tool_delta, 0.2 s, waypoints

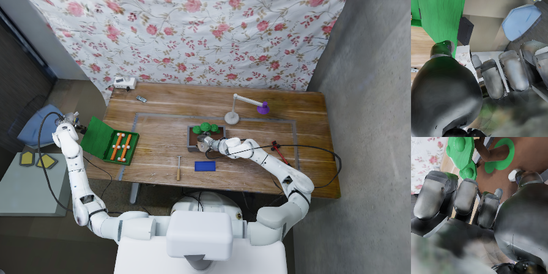R -12 1275 619, 4 88 47, 99 3 -13, 31, tips 30 -138 245, 30 -178 244, 29 -143 144, 51 -139 138, 63 -149 117. L -688 1153 662, 2 100 10, -78 -4 62, 40, tips -46 145 230, -44 194 230, -14 157 133, 6 159 130, 24 168 117. Camera 1392, -1 89 46, 100 1 0

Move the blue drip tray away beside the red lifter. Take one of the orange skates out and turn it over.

R501501485500498509511t499504501i499495501 L487464519498492494494t501502499i500499500
